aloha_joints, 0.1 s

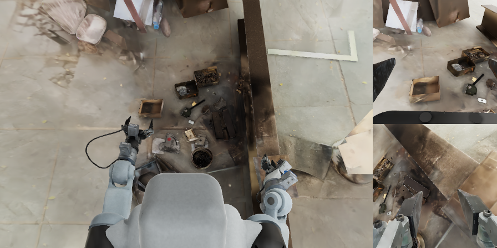R joints -99 82 54 137 68 -40 36, 359 -365 132, 76 -15 -63, -51 -74 -44, 43. L joints 78 -78 -32 -116 -11 23 5, 541 214 172, 96 -14 -25, -15 -99 0, 101. Camera -41 -15 1315, 43 2 -90, 1 -100 -1
[1.363, -1.359, -0.557, -2.021, -0.186, 0.410, 0.086, 1.00, -1.722, 1.437, 0.941, 2.385, 1.193, -0.704, 0.624, 0.43]

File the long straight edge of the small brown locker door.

[1.363, -1.359, -0.557, -2.021, -0.186, 0.410, 0.086, 1.00, -1.715, 1.357, 1.019, 2.463, 1.638, -0.726, 1.084, 0.42]
